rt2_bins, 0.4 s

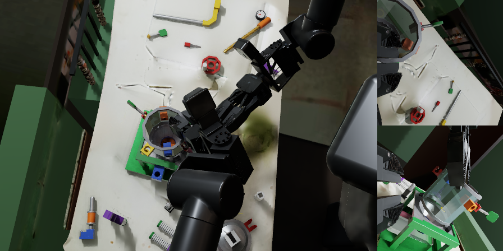R 308 -107 131, 50 85 -17, 54 -46 -70, 20. L 396 -89 204, 53 -45 -72, -66 -75 -2, 8. Camera 304 198 1105, 8 -29 -96, -97 -26 0

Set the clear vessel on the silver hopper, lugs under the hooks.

0 128 128 128 128 128 128 189 128 128 126 128 128 128 255
